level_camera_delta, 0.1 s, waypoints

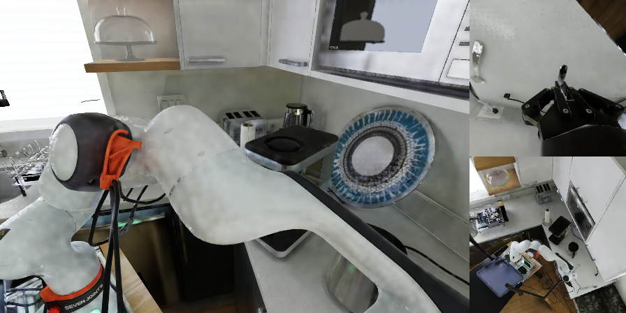R 261 533 91, 38 87 30, -66 3 75, 15. Camera 601, -1 44 90, 100 2 0

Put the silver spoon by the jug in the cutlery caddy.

R488494506501501504487
